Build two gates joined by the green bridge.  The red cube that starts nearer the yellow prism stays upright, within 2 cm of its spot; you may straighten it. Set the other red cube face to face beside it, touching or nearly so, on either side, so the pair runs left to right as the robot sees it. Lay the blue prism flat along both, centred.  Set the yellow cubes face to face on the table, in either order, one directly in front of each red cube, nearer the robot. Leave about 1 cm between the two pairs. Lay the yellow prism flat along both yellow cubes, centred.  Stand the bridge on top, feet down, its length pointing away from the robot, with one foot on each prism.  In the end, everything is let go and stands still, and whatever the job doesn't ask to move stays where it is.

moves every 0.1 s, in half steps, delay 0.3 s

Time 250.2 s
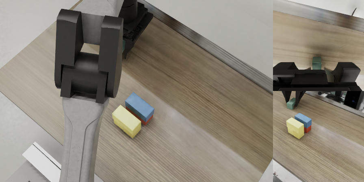C565 R486686364499600495588499453050

R503498514506500500500
R503498514506500500500
R504496511
R503496508
R503496508
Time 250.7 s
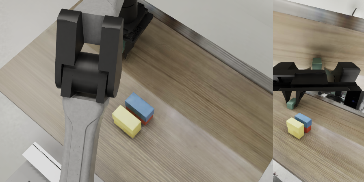C565 R486687364499600496588499453050

R503496508
R502496506
R502496506
R502496506
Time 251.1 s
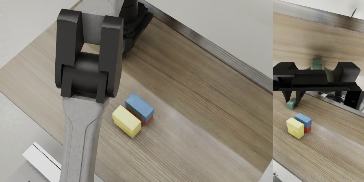C565 R486687365499600497588499453050

R501496504
hold
hold
hold
